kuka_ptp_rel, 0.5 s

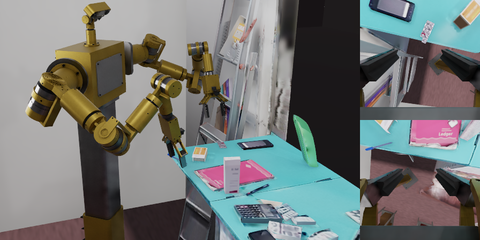R joints -30 59 60 -96 66 116 7, 434 -196 108, 8 30 -95, 78 -61 -12, 76. L joints 31 47 -55 -116 -71 108 -31, 438 360 104, 26 -29 -92, -63 -78 7, 91. Camera 983 -1676 860, -32 88 -34, 94 34 0

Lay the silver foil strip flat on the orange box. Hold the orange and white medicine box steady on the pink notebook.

R: PTP_REL {A1 2.46, A2 14.02, A3 -4.46, A4 18.40, A5 -3.68, A6 -13.09, A7 -30.30}
R: GRIP(77.2)
L: PTP_REL {A1 6.55, A2 4.10, A3 -1.04, A4 9.46, A5 4.79, A6 -15.48, A7 30.04}
